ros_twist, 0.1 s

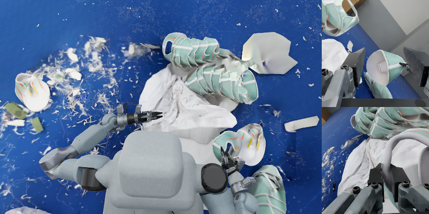R 166 -358 391, 89 20 -41, 1 -90 -43, 10. L 338 -12 405, 16 -98 10, -63 -2 78, 52. Camera -10 -21 1517, 33 1 -94, 5 -100 1

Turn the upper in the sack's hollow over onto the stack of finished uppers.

right_twist: {linear: {x: -0.084, y: -0.096, z: -0.068}, angular: {x: -0.44, y: 0.34, z: -0.09}}
right_gripper: {position: 0.000}
left_twist: {linear: {x: 0.019, y: 0.144, z: -0.020}, angular: {x: 0.47, y: -0.05, z: 0.39}}
left_gripper: {position: 0.052}
